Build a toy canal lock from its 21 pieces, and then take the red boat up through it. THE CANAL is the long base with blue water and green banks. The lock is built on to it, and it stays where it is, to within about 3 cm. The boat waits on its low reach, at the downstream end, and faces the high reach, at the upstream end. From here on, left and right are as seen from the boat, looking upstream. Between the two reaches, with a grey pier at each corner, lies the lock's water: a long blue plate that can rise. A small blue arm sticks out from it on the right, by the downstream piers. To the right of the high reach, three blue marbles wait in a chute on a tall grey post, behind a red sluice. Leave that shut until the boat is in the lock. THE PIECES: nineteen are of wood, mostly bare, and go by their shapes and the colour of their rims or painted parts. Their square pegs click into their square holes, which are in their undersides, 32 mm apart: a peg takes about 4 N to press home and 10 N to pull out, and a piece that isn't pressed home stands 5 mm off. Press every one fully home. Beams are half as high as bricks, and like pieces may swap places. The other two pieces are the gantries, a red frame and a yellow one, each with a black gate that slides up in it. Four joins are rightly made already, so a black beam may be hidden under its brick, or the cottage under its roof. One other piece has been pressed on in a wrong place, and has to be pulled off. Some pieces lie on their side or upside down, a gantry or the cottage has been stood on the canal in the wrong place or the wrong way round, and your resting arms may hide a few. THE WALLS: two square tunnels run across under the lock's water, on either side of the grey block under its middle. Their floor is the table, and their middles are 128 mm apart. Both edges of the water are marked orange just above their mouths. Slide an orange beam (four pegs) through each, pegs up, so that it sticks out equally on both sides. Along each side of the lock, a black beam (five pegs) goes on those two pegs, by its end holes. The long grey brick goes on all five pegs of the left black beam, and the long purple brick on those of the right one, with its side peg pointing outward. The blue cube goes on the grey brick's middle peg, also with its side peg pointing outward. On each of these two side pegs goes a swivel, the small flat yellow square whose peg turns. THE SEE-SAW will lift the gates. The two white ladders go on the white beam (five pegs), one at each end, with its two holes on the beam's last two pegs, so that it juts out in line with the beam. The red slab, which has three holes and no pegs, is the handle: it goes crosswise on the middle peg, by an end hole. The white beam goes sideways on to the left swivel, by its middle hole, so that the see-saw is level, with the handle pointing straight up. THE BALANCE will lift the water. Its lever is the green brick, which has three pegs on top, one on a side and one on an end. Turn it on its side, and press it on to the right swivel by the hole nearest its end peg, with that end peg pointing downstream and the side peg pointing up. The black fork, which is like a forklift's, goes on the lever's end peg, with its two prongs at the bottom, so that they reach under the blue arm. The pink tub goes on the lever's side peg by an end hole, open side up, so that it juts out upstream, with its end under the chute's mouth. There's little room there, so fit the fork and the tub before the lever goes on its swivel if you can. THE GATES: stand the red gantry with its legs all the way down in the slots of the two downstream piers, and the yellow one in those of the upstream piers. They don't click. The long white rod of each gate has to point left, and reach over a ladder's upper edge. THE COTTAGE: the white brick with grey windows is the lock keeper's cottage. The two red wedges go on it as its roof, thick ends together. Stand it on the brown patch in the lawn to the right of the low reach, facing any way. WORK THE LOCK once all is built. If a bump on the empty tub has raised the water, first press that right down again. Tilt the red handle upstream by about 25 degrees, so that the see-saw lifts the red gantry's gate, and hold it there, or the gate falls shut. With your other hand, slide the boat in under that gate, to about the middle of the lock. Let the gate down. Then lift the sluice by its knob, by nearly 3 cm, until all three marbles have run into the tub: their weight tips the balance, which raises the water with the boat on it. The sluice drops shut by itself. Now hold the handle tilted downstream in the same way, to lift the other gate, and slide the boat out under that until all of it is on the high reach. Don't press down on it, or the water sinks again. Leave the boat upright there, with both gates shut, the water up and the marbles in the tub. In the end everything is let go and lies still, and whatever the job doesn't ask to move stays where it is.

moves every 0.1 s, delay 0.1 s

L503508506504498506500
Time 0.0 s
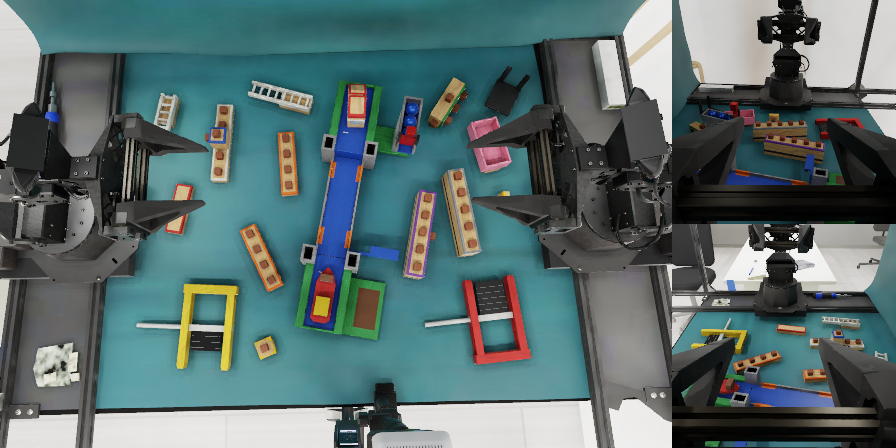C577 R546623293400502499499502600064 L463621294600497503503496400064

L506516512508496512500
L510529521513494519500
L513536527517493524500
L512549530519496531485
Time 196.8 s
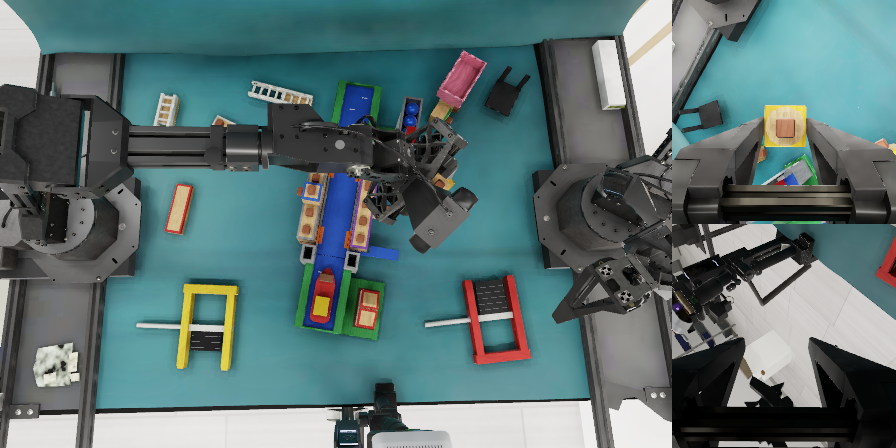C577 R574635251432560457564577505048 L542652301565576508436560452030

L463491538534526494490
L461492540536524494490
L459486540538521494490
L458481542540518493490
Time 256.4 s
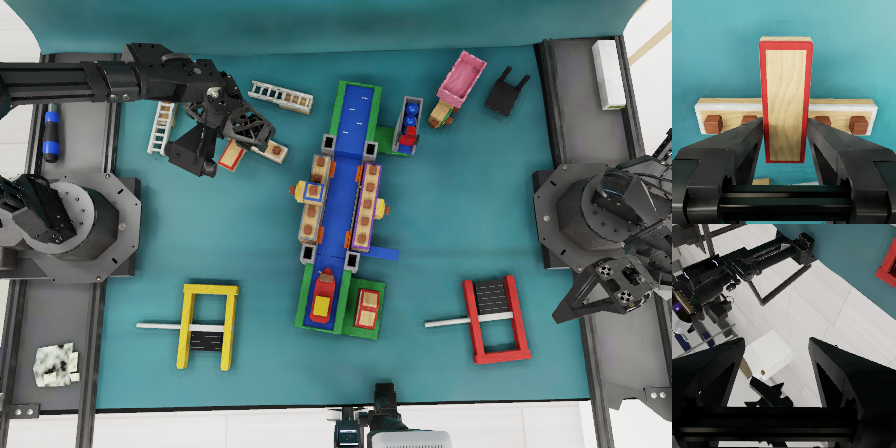C577 R574635251432560457564577505049 L459689333503600502410502545030

L498506499
L497506498
L497506498
L497506498
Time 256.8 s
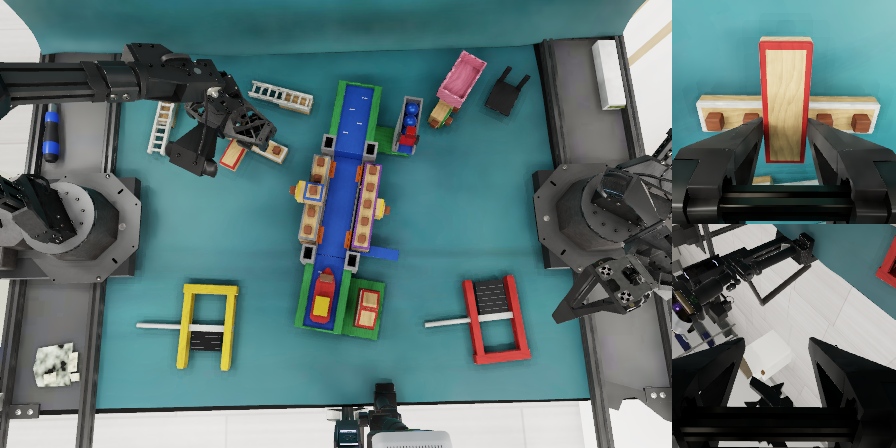C577 R574635251432560457564577505049 L460689333503600502410502545031

L498505498
L498503499
L498502499
L498502499
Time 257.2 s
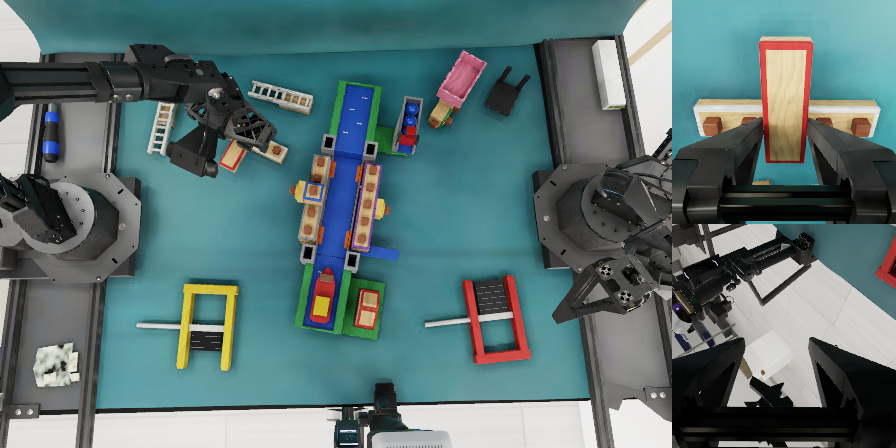C577 R574635251432560457564577505049 L459690333502600502410501545031

L498501500
L498501499
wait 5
L500501500
L500502500
L500502500
L499503500
L499503500
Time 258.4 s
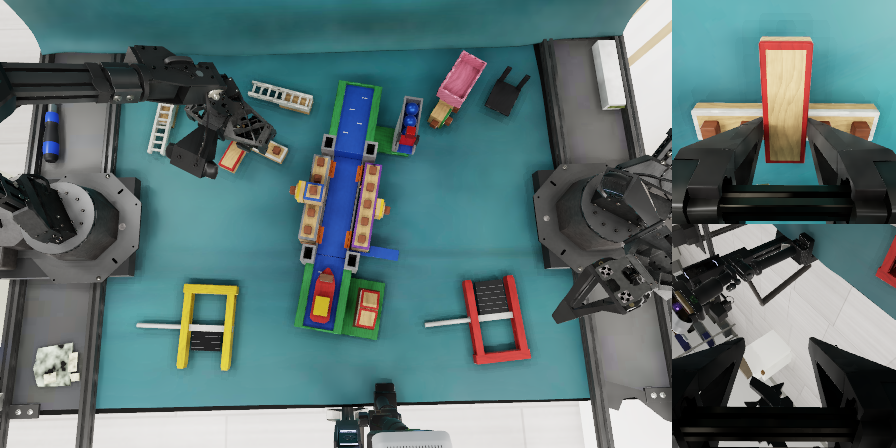C577 R574635251432560457564577505049 L459691333502600502410501545031

L499503500
L498503499
L498503499499500501490
L499502500
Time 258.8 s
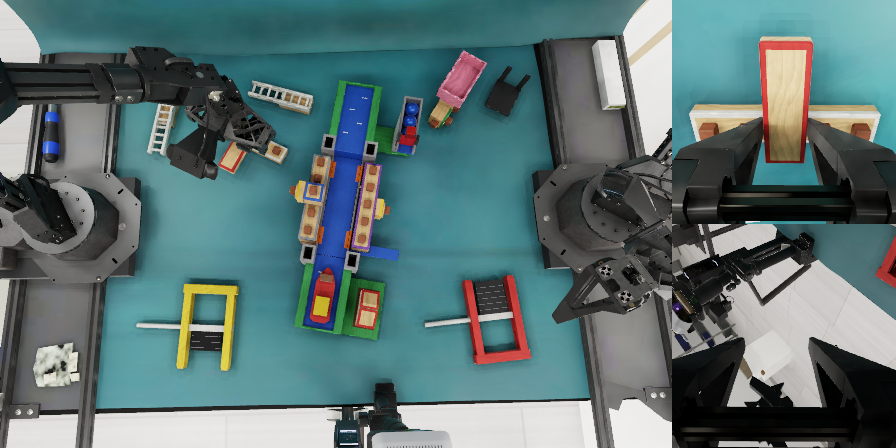C577 R574635251432560457564577505049 L459692332502600502410501545031

hold
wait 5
L500502500
L500504499
L499506499500500501490
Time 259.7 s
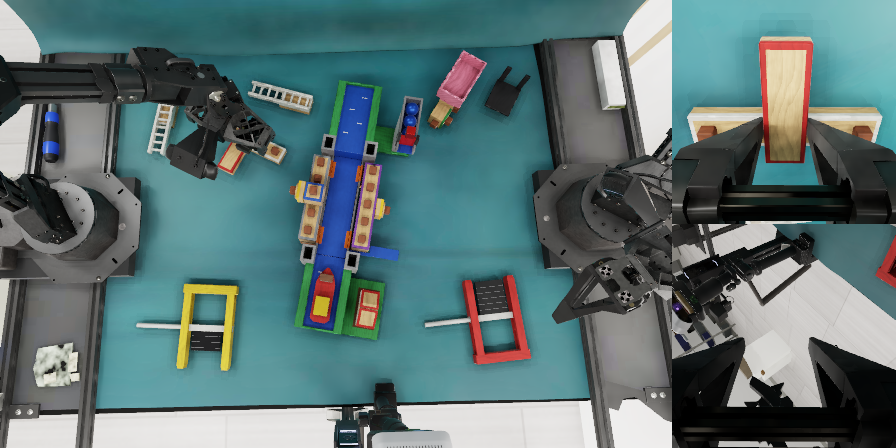C577 R574635251432560457564577505049 L458692332501600501410501545031

L497508498
L496509498499500502490
L495509497
L495508497499500502490
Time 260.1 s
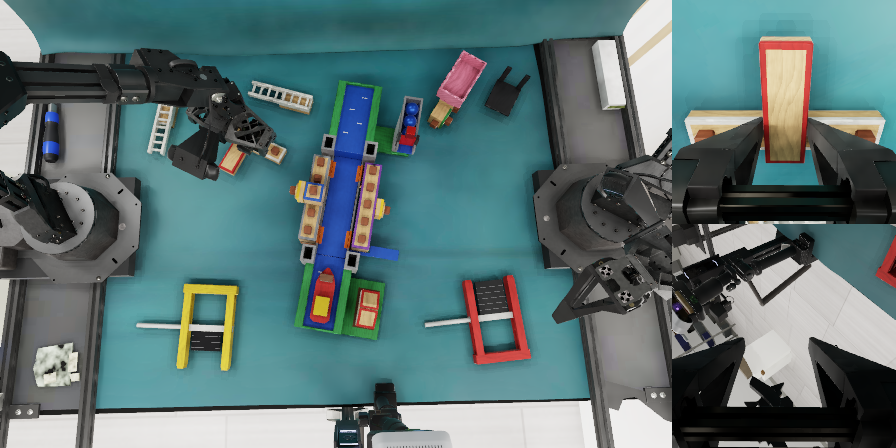C577 R574635251432560457564577505049 L458694332501600501410500545031

L495509496
L496509497
L496508497
L498503499499500501490
L500499500500500499490
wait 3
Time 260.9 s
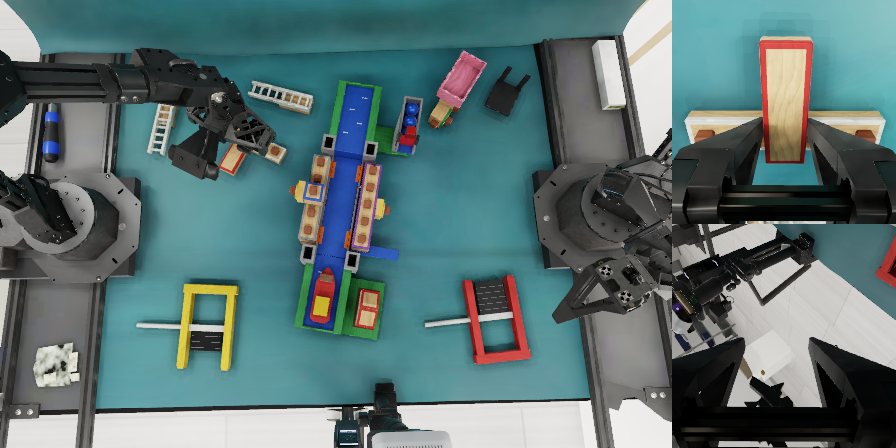C577 R574635251432560457564577505049 L458694332501600500410501545031

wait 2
L500500499500500500520
L500500500500500500520
L499494500500500500515
L500488500
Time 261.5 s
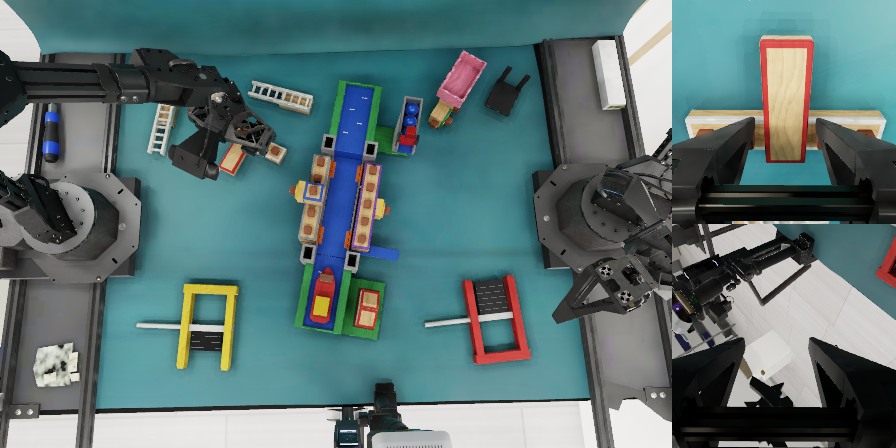C577 R574635251432560457564577505049 L458694332501600500411501545047

L501479501
L502471502
L505469503
L505471503
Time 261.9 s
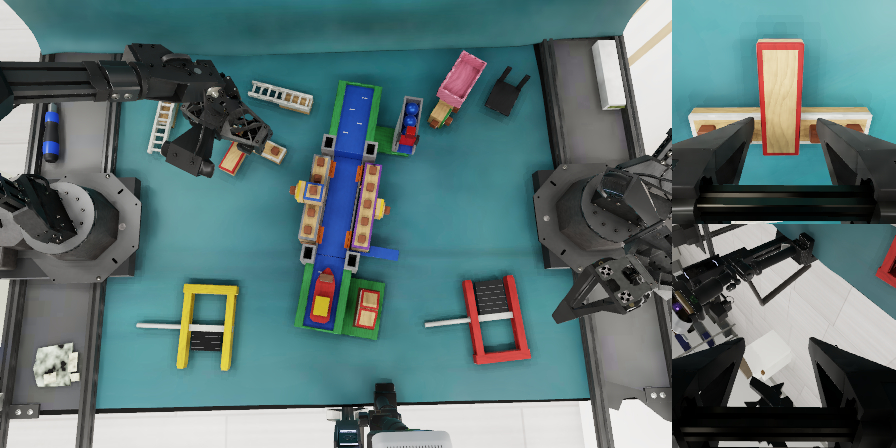C577 R574635251432560457564577505049 L457688332499600499411500545047

L505480503
L504487503
L505492503
L505492503
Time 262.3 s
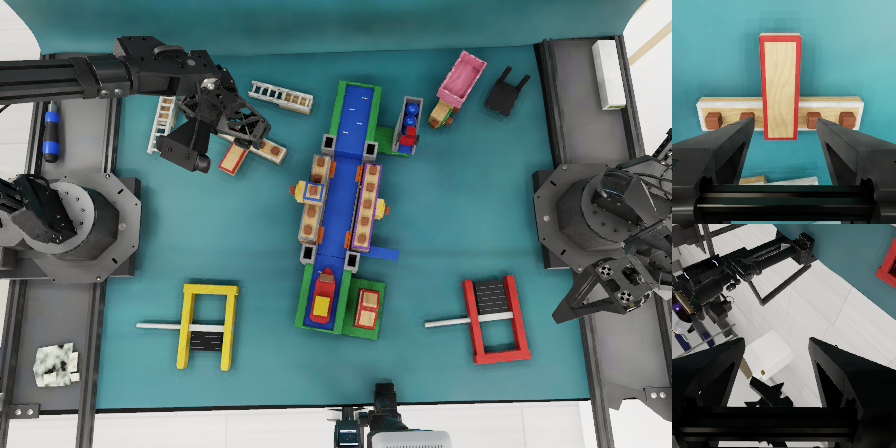C577 R574635251432560457564577505049 L457685332499600499411499545047

L505493503
L505493503
L504495502
L502496501
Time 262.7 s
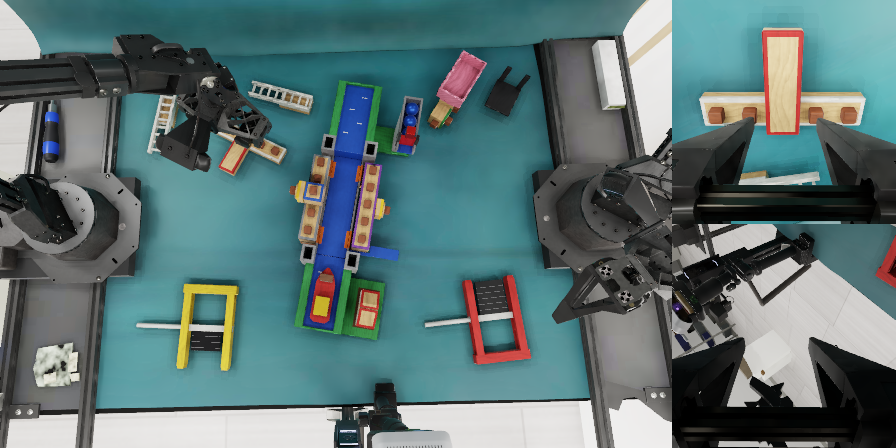C577 R574635251432560457564577505049 L458683332501600500411500545047

L501498500
hold
hold
hold
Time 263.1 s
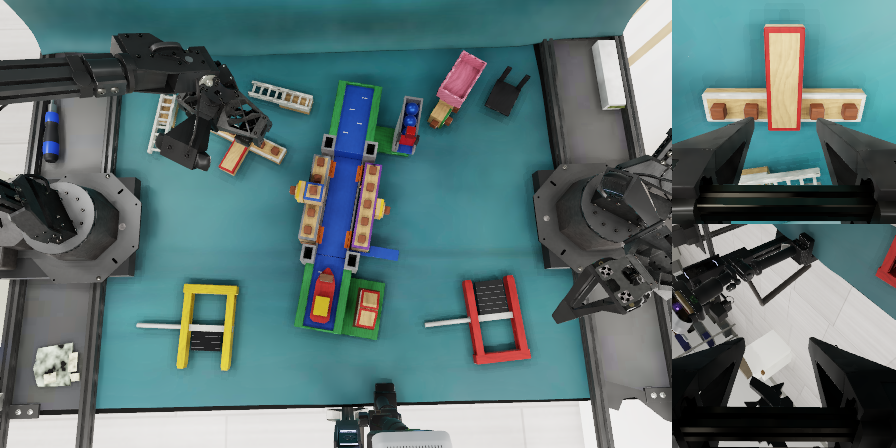C577 R574635251432560457564577505049 L458683332501600500411501545047

hold
L504496503500493499500
L508491507501486499500
L513492511501477499500
L515495515500471500500
L518500518499465501500
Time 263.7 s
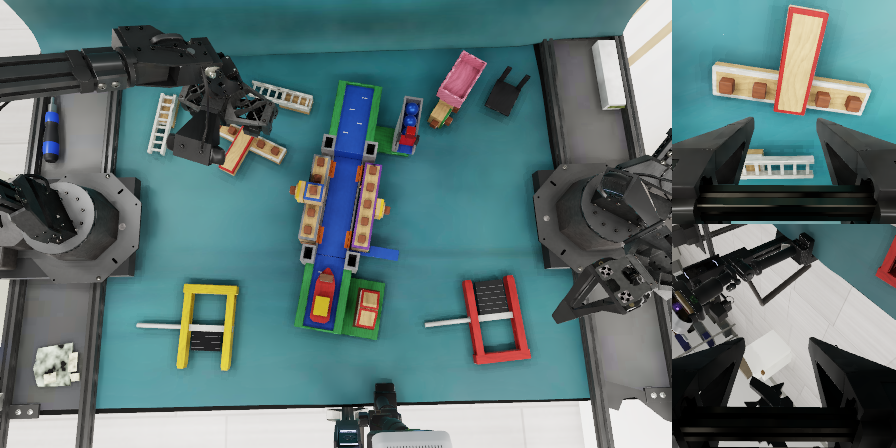C577 R574635251432560457564577505049 L464679336503600502401503516047

L521502520499460501500
L523502521499457501500
L523502522500456501500
L522502523499456501500
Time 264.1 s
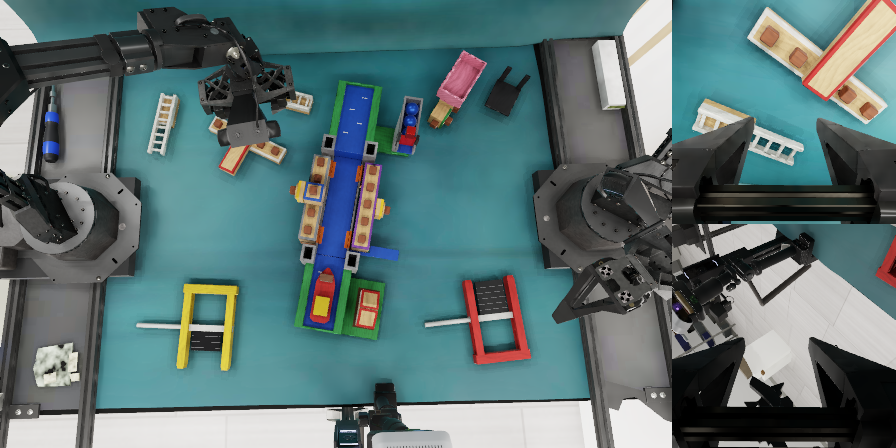C577 R574635251432560457564577505049 L472678342502600503405503469047

L522502523499456501500
L521503523499456501500
L520504522500456500500
L518504521500460500500
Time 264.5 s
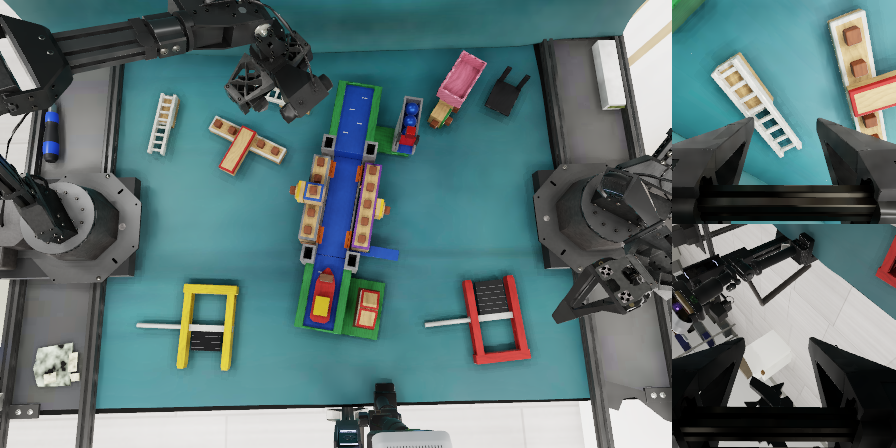C577 R574635251432560457564577505049 L481678351500600502441502419047

L517504519500463500500
L513507516500471500500
L510512512500479500500
L505517507500489500500
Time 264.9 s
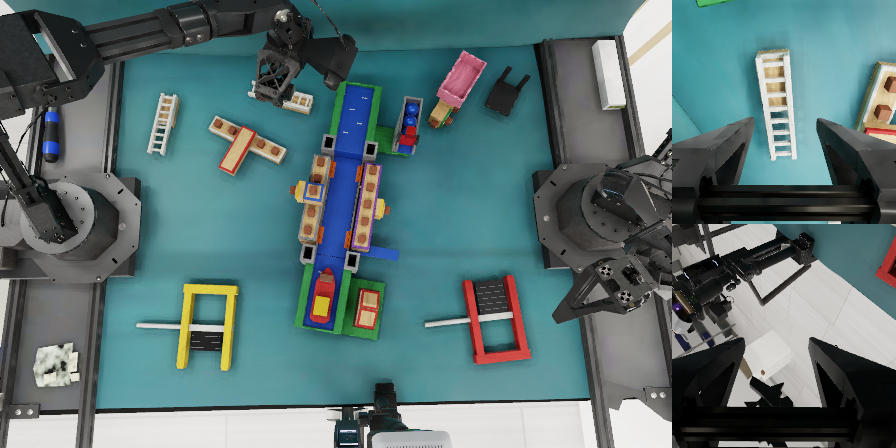C577 R574635251432560457564577505049 L486681356499600502471502404048

L503520505500495500500
L502514503
L500509501
L498505501
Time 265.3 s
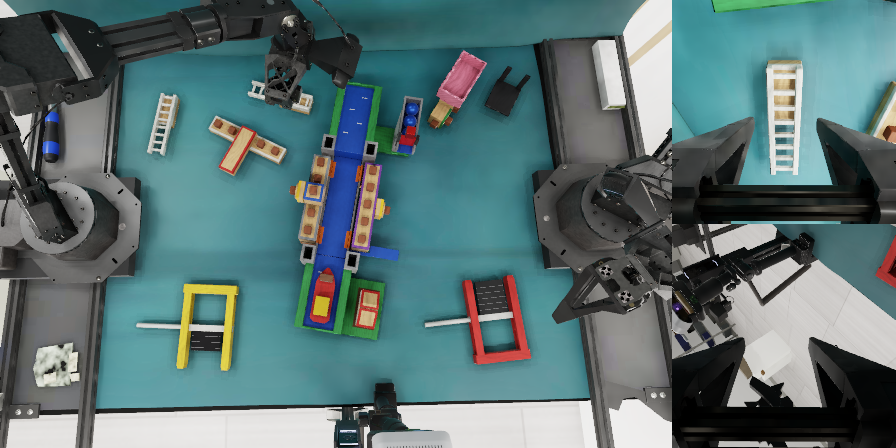C577 R574635251432560457564577505049 L487684356500600502473502404048

L498504501
L498505500
L497505500
L498504500
L498503500
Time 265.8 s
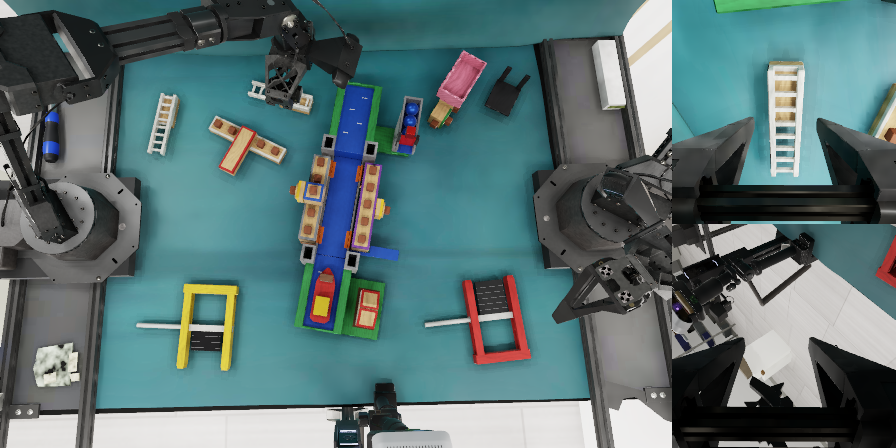C577 R574635251432560457564577505049 L487685357500600502474502404048

L499502499
hold
hold
hold
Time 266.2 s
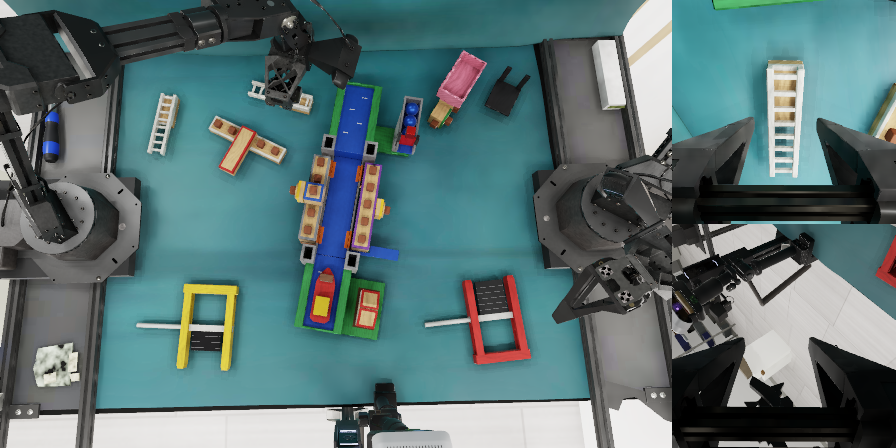C577 R574635251432560457564577505049 L486685357499600502474502403048

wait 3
L500509500
L501517500
L501523501
L501525501
L500520501
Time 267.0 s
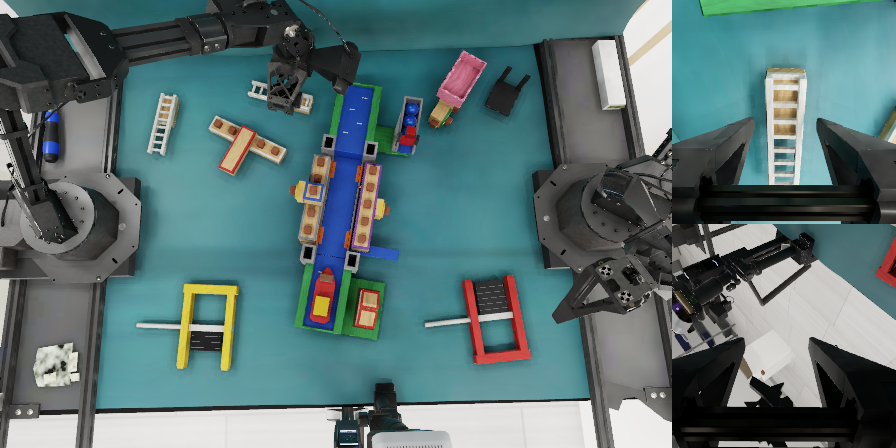C577 R574635251432560457564577505049 L487693357499600502474502403048

L500516500
L500509500
L501504501
L500501500
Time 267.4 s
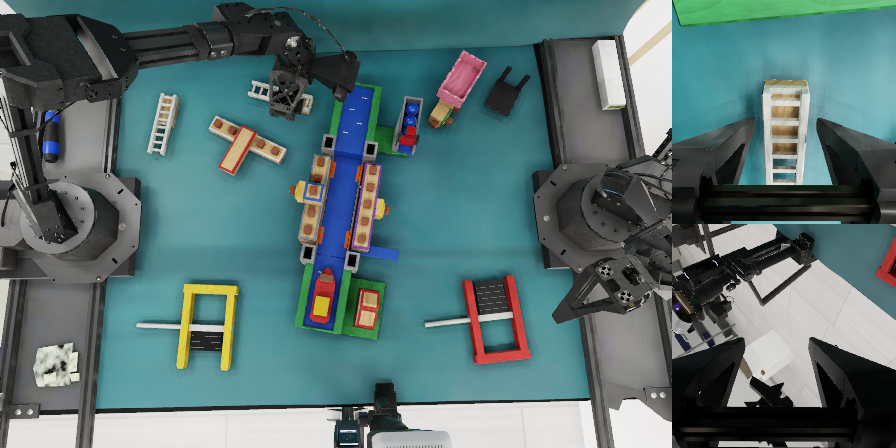C577 R574635251432560457564577505049 L486696357499600502474502403048

hold
hold
L500499501501501500467
L501498500501501500467
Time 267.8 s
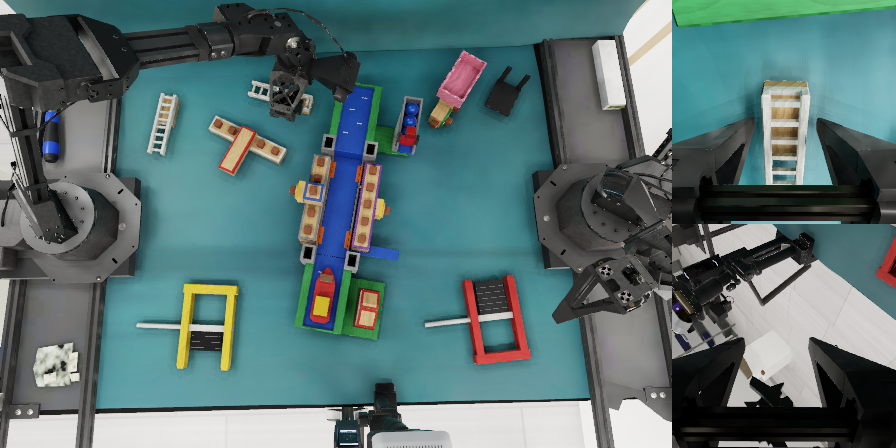C577 R574635251432560457564577505049 L486697357499600502474502404034

L500499500501500500479
L501499499500500500486
L501499499500500500486
L501499500500501500486
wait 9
L502499500
hold
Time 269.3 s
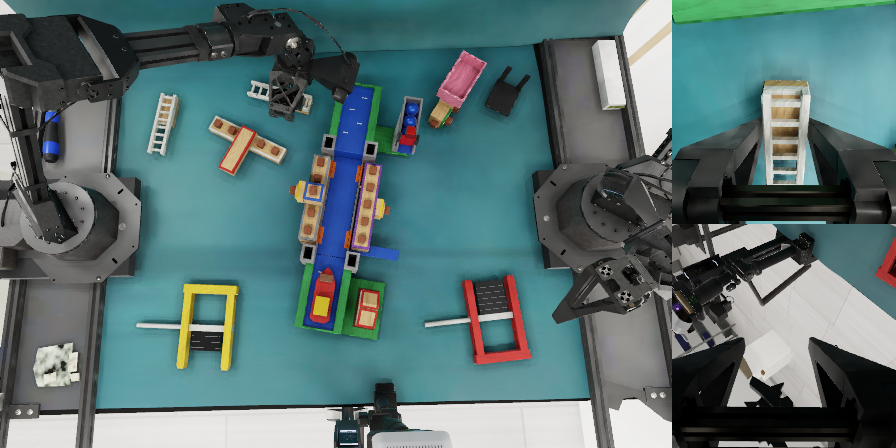C577 R574635251432560457564577505049 L486696357499600502473502404030

hold
L500485500
L498470499
L483462494500503500490
L470459490501505498490
L449467482501507499490
